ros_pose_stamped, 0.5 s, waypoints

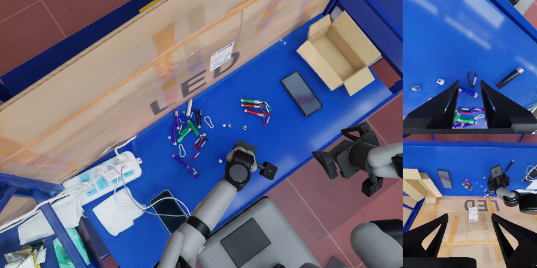R 269 -246 326, 54 1 -84, -2 100 0, 89. L 376 -90 30, 0 1 -100, -50 87 1, 43. Camera 316 97 1102, 19 -13 -97, -58 -82 0
right_pose: {position: {x: 0.2690, y: -0.2460, z: 0.3258}, orientation: {x: -0.008, y: 0.960, z: 0.002, w: 0.279}}
right_gripper: {position: 0.0888}
left_pose: {position: {x: 0.3762, y: -0.0905, z: 0.0301}, orientation: {x: -0.259, y: 0.966, z: 0.004, w: 0.000}}
left_gripper: {position: 0.0427}

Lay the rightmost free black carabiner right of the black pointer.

left_pose: {position: {x: 0.3736, y: -0.0903, z: 0.0260}, orientation: {x: -0.259, y: 0.966, z: 0.000, w: 0.002}}
left_gripper: {position: 0.0440}
